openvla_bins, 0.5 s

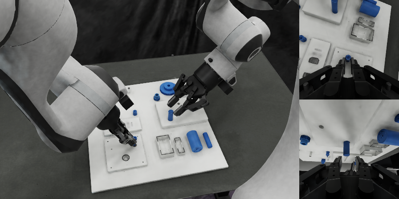R 80 21 859, -69 68 24, 42 65 -63, 32. L -58 112 812, 46 58 67, 43 52 -74, 11. Camera 720, 0 -69 -73

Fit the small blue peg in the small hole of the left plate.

128 130 130 128 128 128 97 128 129 129 128 128 128 0
